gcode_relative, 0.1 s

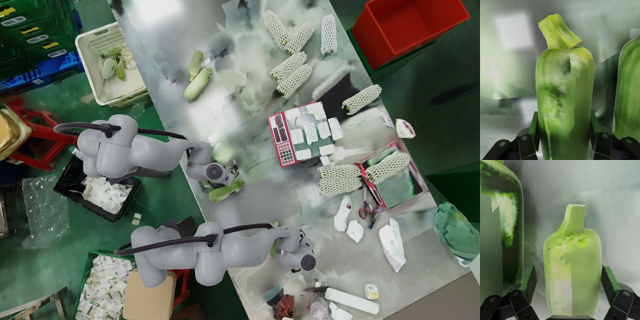R 597 -592 28, 0 0 -100, 96 -27 0, 85. L 410 -62 31, 0 0 -100, -9 -100 0, 59. Camera 473 -169 1567, 5 8 -100, 89 -45 1

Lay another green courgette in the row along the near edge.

T1 G91 G1 X0.0 Y0.0 Z0.0 A0.0 B0.0 C0.0 S81.7
T2 G91 G1 X0.0 Y0.0 Z0.0 A0.0 B0.0 C0.0 S24.4
